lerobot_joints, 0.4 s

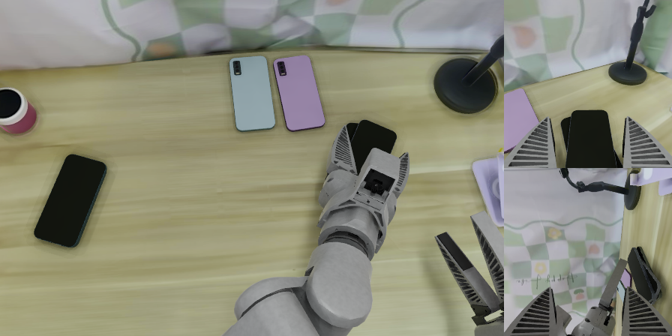R joints -129 -9 35 -128 117 -41 12, 363 -285 163, 94 34 -5, -6 2 -100, 94. L joints 62 -3 48 -112 -29 58 43, 520 -205 75, 75 -36 -55, -44 -90 -1, 95. Camera 255 13 773, 31 -3 -95, -2 -100 3
{"right_j1.pos": -129.2, "right_j2.pos": -9.3, "right_j3.pos": 35.0, "right_j4.pos": -127.5, "right_j5.pos": 116.7, "right_j6.pos": -40.8, "right_j7.pos": 12.0, "right_grip.pos": 79, "left_j1.pos": 61.7, "left_j2.pos": -3.4, "left_j3.pos": 48.1, "left_j4.pos": -111.9, "left_j5.pos": -29.4, "left_j6.pos": 58.2, "left_j7.pos": 42.8, "left_grip.pos": 79}

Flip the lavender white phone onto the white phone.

{"right_j1.pos": -129.2, "right_j2.pos": -9.3, "right_j3.pos": 35.0, "right_j4.pos": -127.5, "right_j5.pos": 116.7, "right_j6.pos": -40.8, "right_j7.pos": 12.0, "right_grip.pos": 80, "left_j1.pos": 64.3, "left_j2.pos": -5.6, "left_j3.pos": 46.5, "left_j4.pos": -121.2, "left_j5.pos": -31.6, "left_j6.pos": 67.8, "left_j7.pos": 47.0, "left_grip.pos": 80}
